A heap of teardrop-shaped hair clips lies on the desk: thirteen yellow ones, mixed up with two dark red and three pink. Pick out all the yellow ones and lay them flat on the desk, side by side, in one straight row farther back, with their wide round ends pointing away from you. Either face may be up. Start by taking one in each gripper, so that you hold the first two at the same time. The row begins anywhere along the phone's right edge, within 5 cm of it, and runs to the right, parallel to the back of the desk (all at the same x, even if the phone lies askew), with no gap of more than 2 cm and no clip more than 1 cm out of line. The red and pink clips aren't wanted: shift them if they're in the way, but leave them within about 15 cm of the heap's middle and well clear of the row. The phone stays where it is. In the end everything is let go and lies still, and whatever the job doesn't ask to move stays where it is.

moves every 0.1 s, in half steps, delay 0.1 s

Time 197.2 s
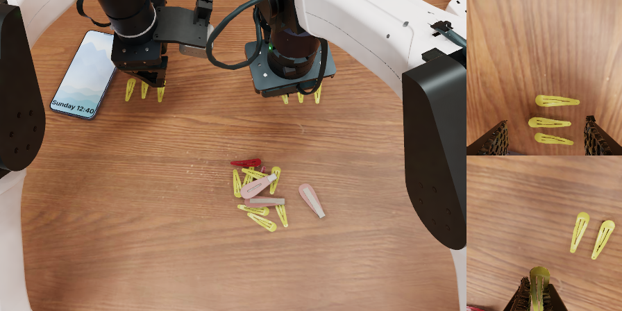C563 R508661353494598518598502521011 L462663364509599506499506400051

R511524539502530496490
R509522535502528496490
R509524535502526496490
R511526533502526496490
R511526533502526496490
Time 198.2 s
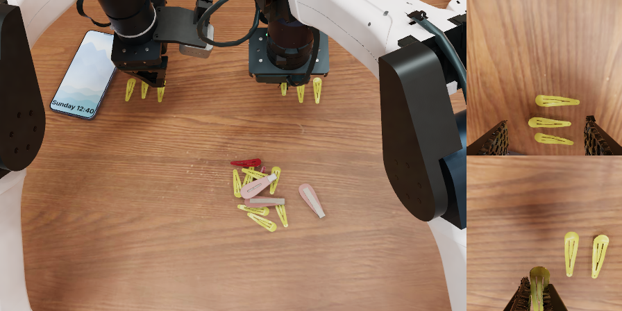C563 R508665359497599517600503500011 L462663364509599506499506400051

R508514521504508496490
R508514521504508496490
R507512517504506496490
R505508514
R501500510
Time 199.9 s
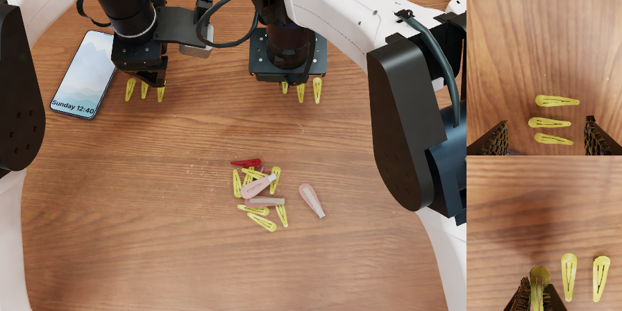C563 R509669362500598519600501497011 L462663364509599506499506400051

R499524492
R500520494
R498512494
R501512490
R501512488494498498490
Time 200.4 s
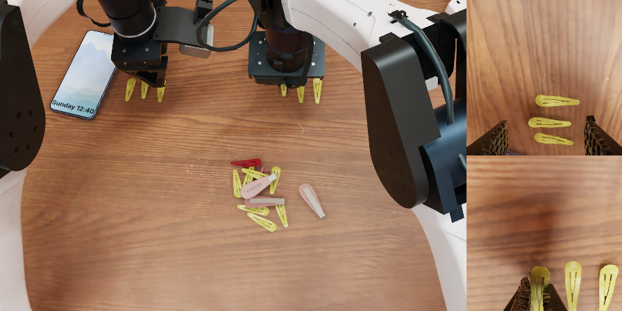C563 R509672363500598518600501496011 L462663364509599506499506400051

R501512490494498498490
R501512490
R501506490
R499502492
R499500492
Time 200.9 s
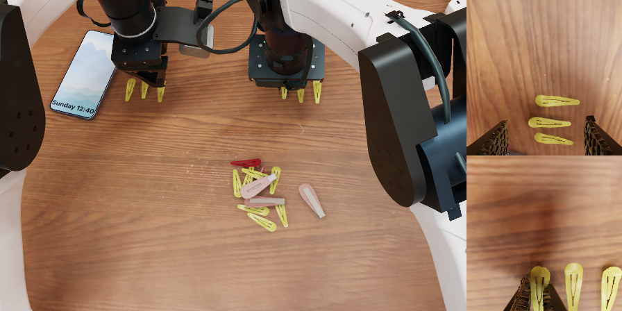C563 R509673362501599517600500496011 L462663364509599506499506400051

R500500494
hold
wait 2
R498500498500500500514
R498500498500500500507
hold
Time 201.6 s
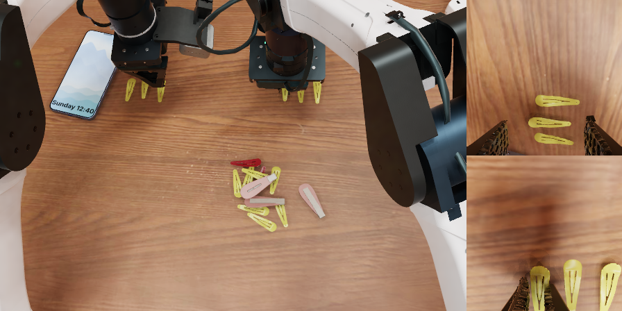C563 R509673362501599516600500497020 L462663364509599506499506400051

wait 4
R498480504504500502500
R497460508508500503500
R497440510512500505500
R497420510515500507500
R504420504515498507500
R514432495510496505500
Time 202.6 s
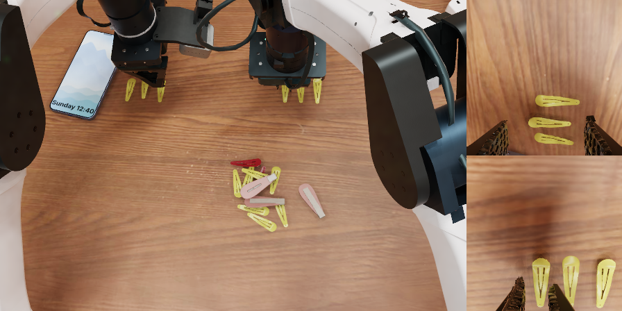C563 R509668362500598519600501497017 L462663364509599506499506400051

R536452473506492502500 L511496483500506500486
R555466457502488502500 L523492466500512498486
R551468466502490502500 L523488466500514498493
R552462468504488502518 L537466467506516496500
R553462464506486503518 L543450466511518491500
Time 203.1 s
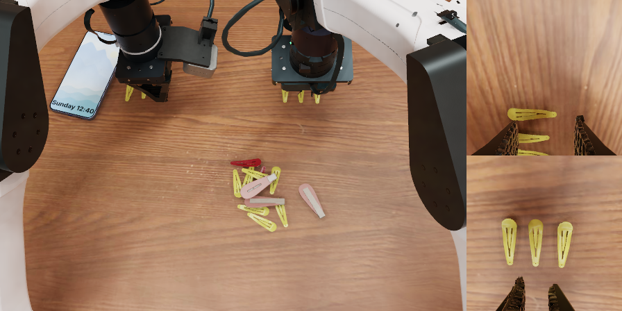C563 R518664355499598517600501501026 L464668358507600499495500400037

R560464453506486502509 L547446458511518491500
R564462453506486502500 L550450452509520491500
R564464453506486502500 L552458450507518491500
R564468451504486502500 L552464448507518491500
R547472464504488502500 L541466463507514493500
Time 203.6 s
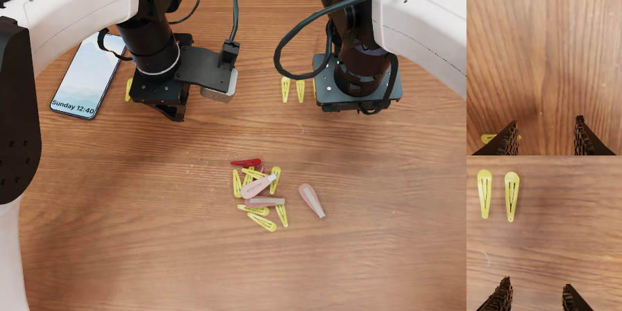C563 R532660344499599516600500507035 L472665346510600499484501401037

R547474464506488502500 L541466459507512493500
R551476456504486502500 L546468452507514491500
R562474449504486502500 L553468441507514491500
R545474466506488502500 L545466458507510491500
R543476464504486502500 L545468456507510491500
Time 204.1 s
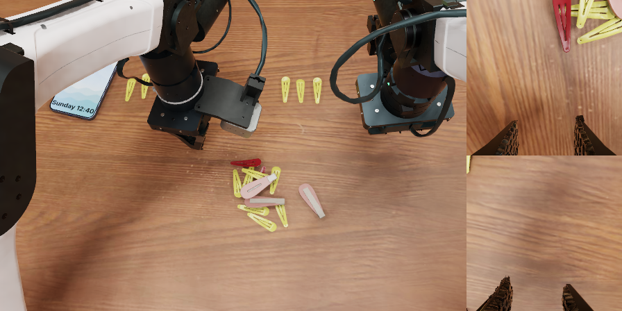C563 R544657335498599516599500512035 L480664335511599497474500404037

R547480456502486502500 L546470450505510492500
R556480447500486500500 L553472435505512492500
R552480450502484500500 L559470433505514490500
R545482456502482500500 L559472433503514490500
R539486459500482500500 L553474439503512490500
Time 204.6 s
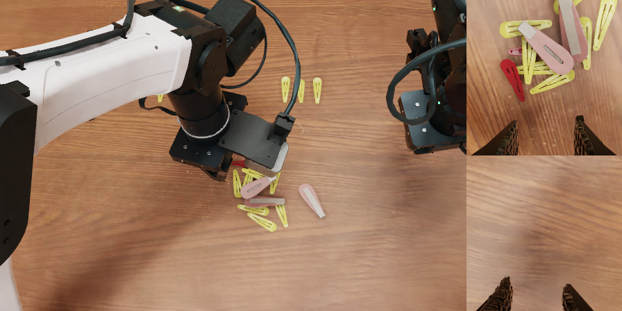C563 R554654327497599515598500518035 L489664323512599496464500407037

R522490472502486500500 L550482444503510490500
R507492483502490502500 L544488450503510492500
R499494490502494502500 L541490457503510492500
R499496492 L533488465503508492500
R499496492 L528488474503506492500
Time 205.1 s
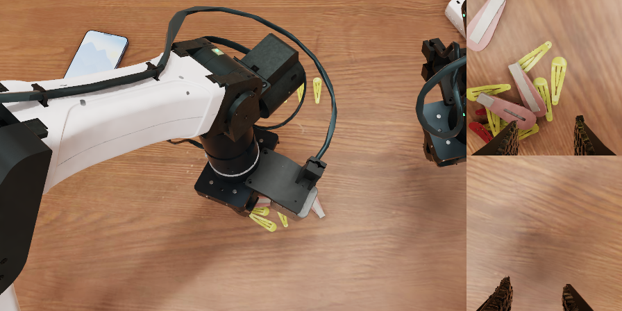C563 R557654324497599515597499523035 L496666312513599494456500410037

R499496492 L524486478503506492500
R500496494 L523486482503506492500
R500496496 L521488484503506492500
L519488486503504492500
L517488485501504492500
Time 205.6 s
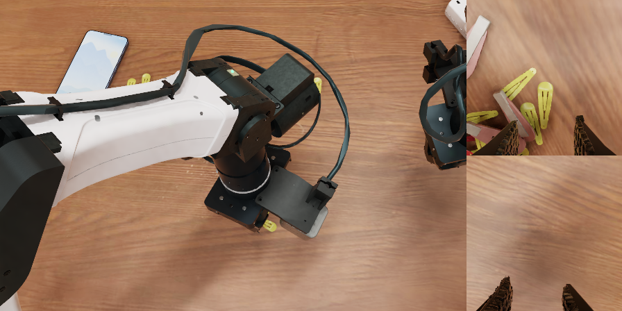C563 R557653323496599516597500524035 L499668308514599493452500412037

L517488485501504492500
L519488486501504492500
L515486491502504494500
L512484495502502494500
L510484497502502494500
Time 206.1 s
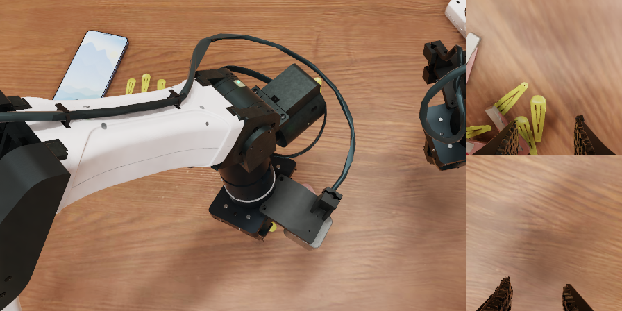C563 R557653323496599516597500524035 L500669307514599492451500413037

L510484497502502494500
L510484499503502494500
L510484499503502494500
L508486499503500494500
L506486500
L504490500
L502494500
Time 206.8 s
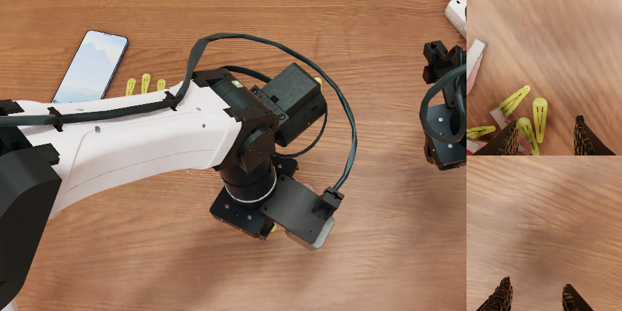C563 R557653323496599516597500524035 L501667306517598493450503413037

hold
hold
hold
L506508503500500500484
L512514505500498500484
L514520505498498502493
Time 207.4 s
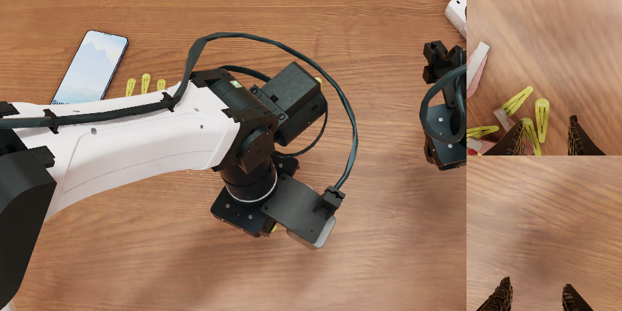C563 R557653323496599516597500524035 L502667307518598494451504413021

L514524505
L510524505
L506526505
L506524505496500504500
L502528502495500506500
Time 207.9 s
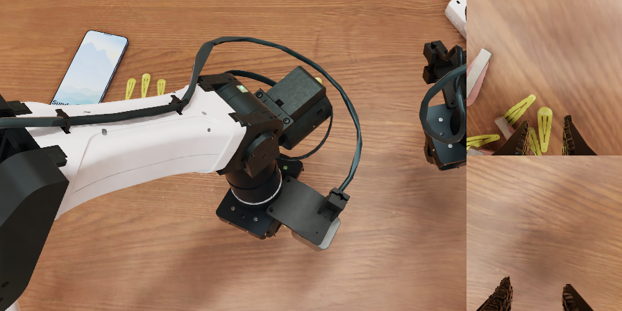C563 R557653323496599516597500524035 L503668306518598494451504413021

L500532500495500508500
L502524502495500506500
L502520504497500506500
L502516506
L502516506
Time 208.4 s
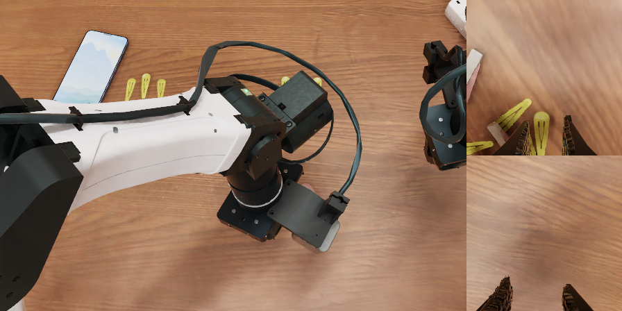C563 R557653323496599516597500524035 L503670306517598492451502413021

L504514506
L504514506
L504510506
L505502508
L502500506
hold
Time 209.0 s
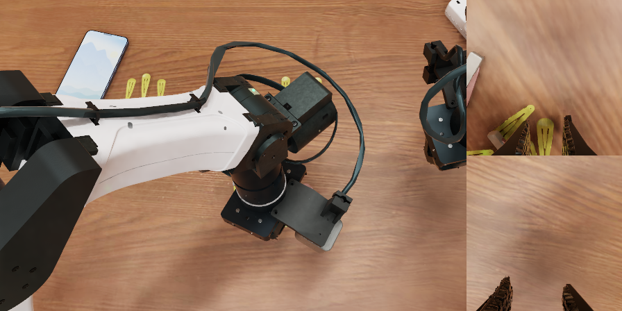C563 R557653323496599516597500524035 L504672307516598492451500413021

hold
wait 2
L498500500
L496500498
L496500498
L498500496
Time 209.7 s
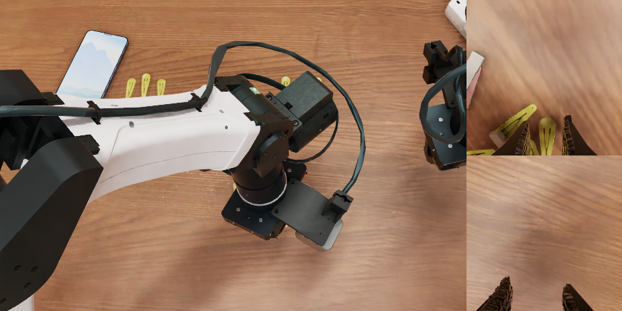C563 R557653323496599516597500524035 L504672307515599492451500413021

L496506494
L494512495498500502500
L489518491496500504500
L489518491494500504500
L491514491
L491510493
L494506495
L494506495
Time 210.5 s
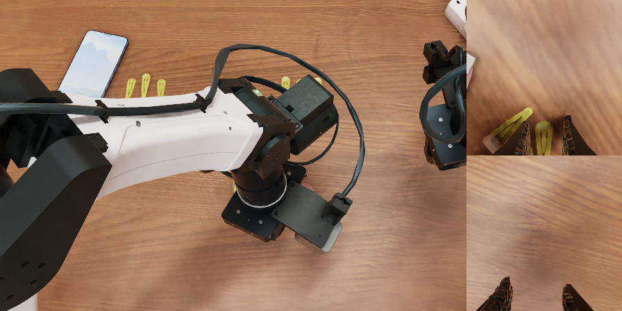C563 R557653323496599516597500524035 L503674306514599491451498413021

L494506495
L494506495
L494506495
L494506495
L494506495
L496504494
L498504496
L498502496
L498502496
L498502496
L498502496
L498502496500500500479
L498502496500500500479
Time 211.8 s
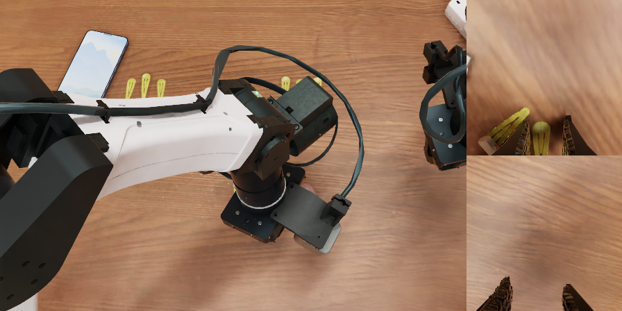C563 R557653323496599516597500524035 L503674306513599490451498413012

L498502496498500500489
L496502496498500500489
L498502496500500500489
L504480502503500494490
L509458507509500489490
L511434509513500485490
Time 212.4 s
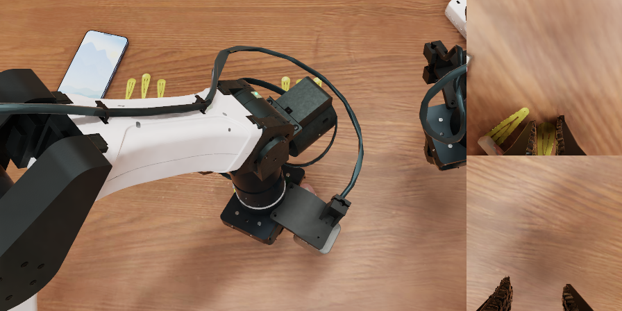C563 R557653323496599516597500524035 L502674305513599490451498413012

L517410515516500481490
L516418521515492483490
L510440521511484487490
L502456530507470491490
L495456539505458494490
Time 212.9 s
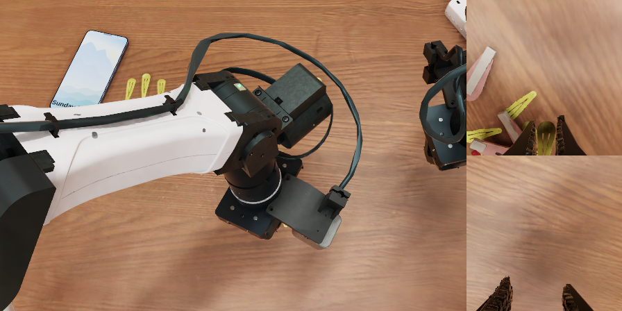C563 R557653323496599516597500524035 L503666306518598495455504411012

L486452551505448494490
L485452561507444493490
L484454570510442495490
L482456574512442495490
R484504499500516500500 L483456582514442495490
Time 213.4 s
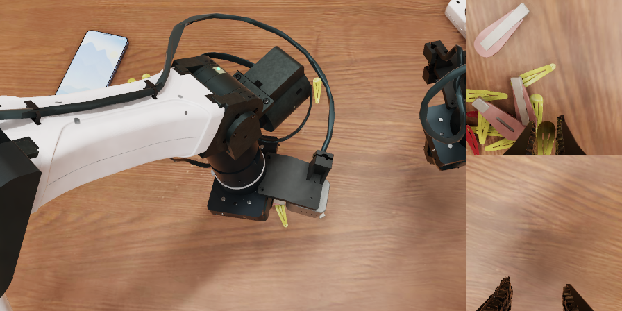C563 R557653323496599516597500524035 L497665312517598497486500401012

R466508499498532502500 L481454586514442495490
R448512498498548502500 L481454590514442495490
R436514501500556502500 L477458592512442495490
R430520500498562500500 L475464592512442495490
R426524498496566500500 L471472593510442497490
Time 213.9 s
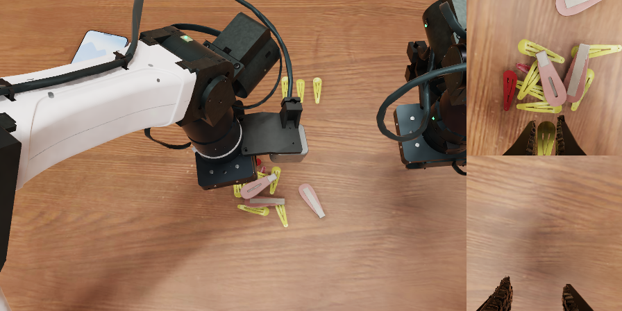C563 R546654323498599516600502503035 L491663324517598505521501402012

R422530498496568500500 L471476591508444499490
R420528503498568500500 L469478591508444499490
R445518511502554500500 L480476572510458499490
R441512517504554500500 L478476572510460499490
R430510522506556500500 L476474576510458499490
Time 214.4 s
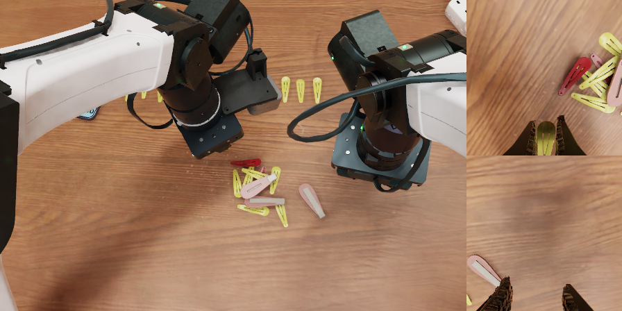C563 R533659319503599511596501471035 L486663334515599508549500413012

R436508521506546500500 L480476572510462499490
R433506516504550500500 L476476572510458499490
R427500516504554500500 L472476577508456499490
R439500515504544500500 L477476568510464499490
R437502511504548500500 L474476572510460499490
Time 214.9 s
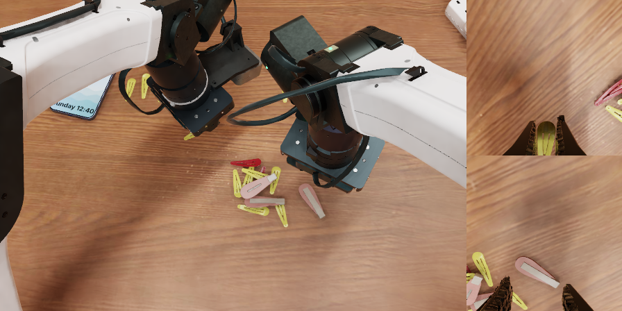C563 R518660321504599512585502448035 L481663343513599510569499427012

R435502509504552500500 L474476574510454499490
R421512511504558500500 L467474585510446499490
R420520509504562500500 L463476585508442499490
R432532508504566500500 L465476583510442501490
R442536507504564500500 L466478579510444501490
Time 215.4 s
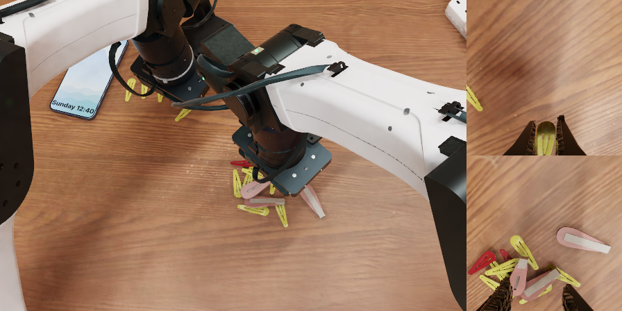C563 R504662321507599510565503424035 L476663353510599512587498450012

R462528507504548498500 L475476560510458501490
R477516510504532498500 L477486556510460501490
R487506511504518498500 L478492554510462501490
R489504511504510498500 L478498554510462501490
R491506511504506496500 L480492550512470503490
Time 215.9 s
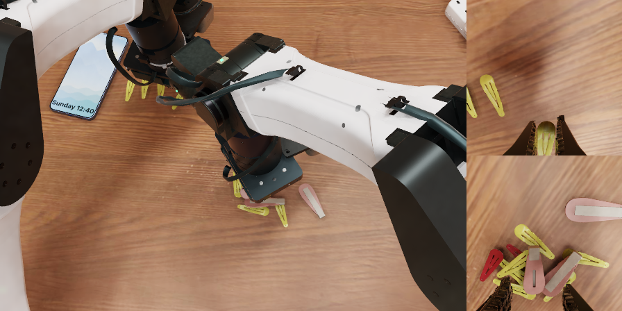C563 R501665321508599509549504413035 L472665358506599512596497472012

R493506509502504496500 L484488551514474503490
R495506506 L486484551514476501490
R496504502 L486488551514476501490
L484490549512476501490
L484490549512476503490
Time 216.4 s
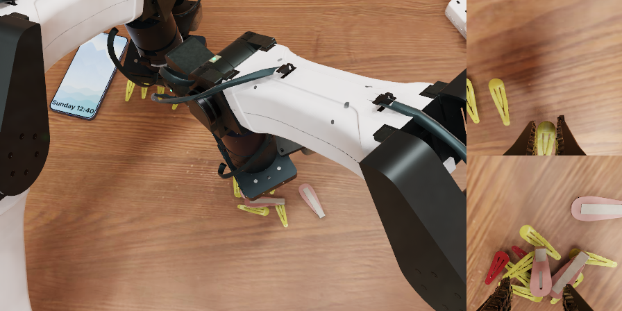C563 R499666322510599509547504412035 L471668360505599513599497485012

L486488547514476503490
L488482545514482503490
L489478541514488503490
L489478537512492503490
L489478537512494503490
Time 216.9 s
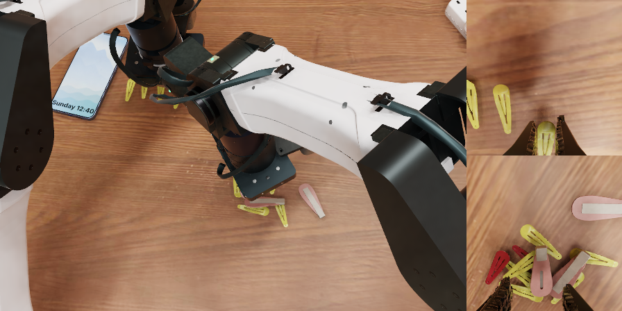C563 R499666322510599509547504412035 L470669361504599513600497492012

L489478537512494503490
L490482531510496503490
L495490518506498503490
L499496508
hold
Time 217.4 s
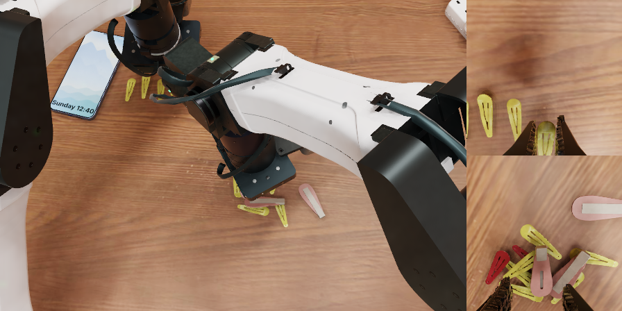C563 R499666322510599509547504412035 L469667366502598519600499495012

hold
hold
hold
R500508504500500498494 L498508500500492498490
R500518506498502498494 L494518500498484498490
R504524504 L494526498496486500490
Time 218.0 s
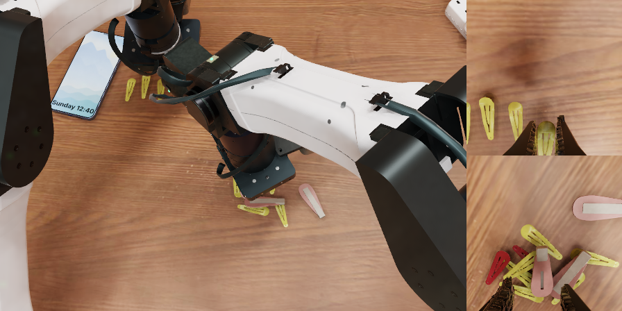C563 R499667322511599509547503412030 L469667367502598520600499497012

R506524502498502496500 L494534497494490500490
R506514502 L496532496494494502490
R504510502 L496526496
R504504504 L496518498
R504502504 L496508500
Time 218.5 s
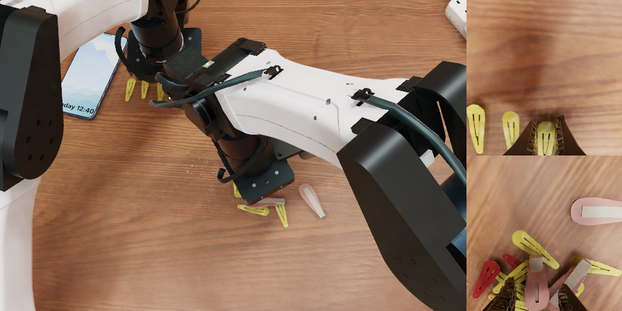C563 R500669321513599506547500412029 L469673367500599517600500502012

R504502504 L498504498
R502502504 L498504496
R502502504 L498502496
R504508502500502500500 L498504496
R506514500498502498500 L498502496
R508518495496502496500 L498502496
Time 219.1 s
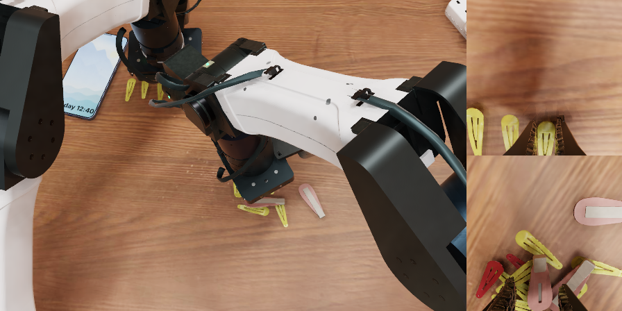C563 R500670322512599507547501412029 L469673367500599517600500502012

R509522491494502495500 L498504496
R507518493496502496500 L498502496
R505512494 L498502496
R506508496 L498504496
R506508496 L498502496
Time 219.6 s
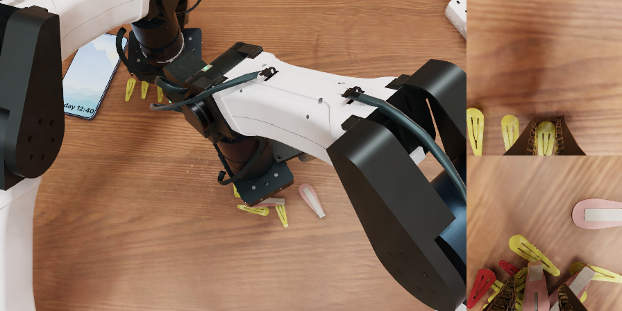C563 R500672321514599506547499412029 L468673367500599517600500502012

R506508496 L498502496
R506508496 L498502496
R505508494 L498502496
R505508494 L498502496
R505508494 L498502496
R505506494 L500502496
R505506494
R503506494
R505506494
R505506494
R505506494496500498470 L500500500500500500514
R503506494496500498470 L500500500500500500507
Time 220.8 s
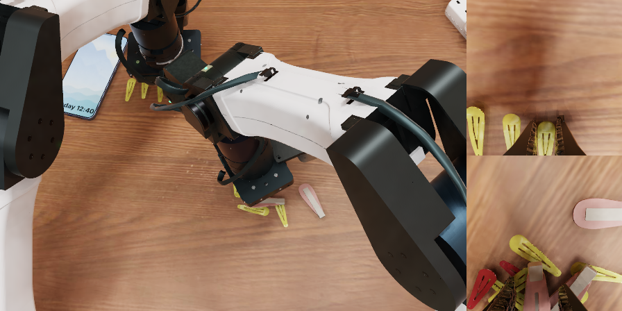C563 R500672322514599506547499412016 L468673366499599516600500502014

R503506492496500498484
R503506494496500498484
R503506494496500498484
R502504496
R502504494
R498486500502500504490 L502478506504500498500
R492466505507500507490 L503458512510500495500
R493446507509500509490 L503436512514500495500
R493428507513500513490 L503414514518500495500
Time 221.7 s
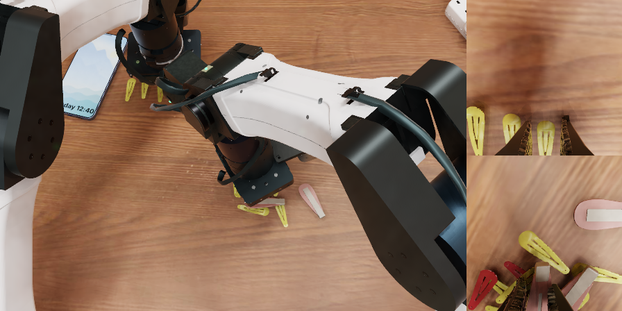C563 R500672321514599506547499412016 L468673366499599517600500502018

R491428509513500513490 L503418514516500495500
R487434513513500513490 L503436510514500495500
R487448513511500511490 L503458508510500495500
R487456513509500509490 L503466508508500497500
R487456513511500509490 L503466508508500497500
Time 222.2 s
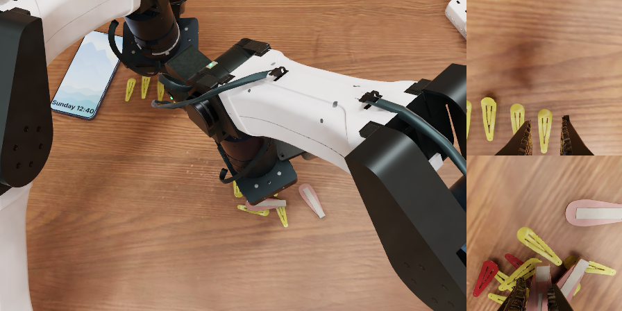C563 R501668321513599507547500412016 L468667367501598520600499502018

R487456513511500509490 L503464508508500497500
R487460515511500509490 L503468508508500497500
R489470511507500507490 L502476506
R491484509 L502488504
R493492507
